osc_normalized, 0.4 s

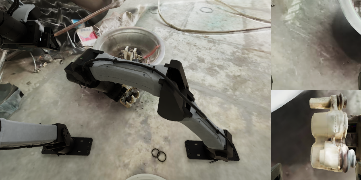R 232 107 102, 43 -20 -88, -59 -80 -11, 85. L 270 343 300, 47 -1 -88, -1 -100 1, 98. Camera -79 1 550, 57 3 -82, 3 -100 -2

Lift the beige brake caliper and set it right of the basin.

[0.017, -0.018, -0.040, -0.029, 0.016, -0.007, -0.72, 0.000, 0.000, 0.000, 0.000, 0.000, 0.000, -1.00]
